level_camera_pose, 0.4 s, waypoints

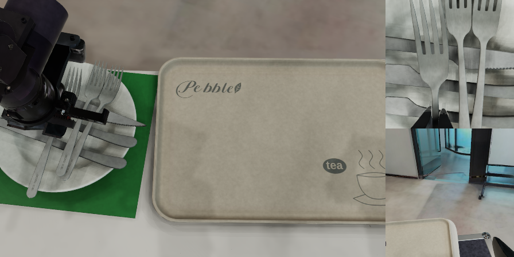R 298 450 171, 10 8 99, 99 4 -10, 88. L -186 605 312, 4 98 19, 97 1 -24, 7. Camera 678, 0 89 45, 100 0 0
R575612293510508599599504490088 L454651328504598519597501476007

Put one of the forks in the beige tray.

L459644329506598520598499478000
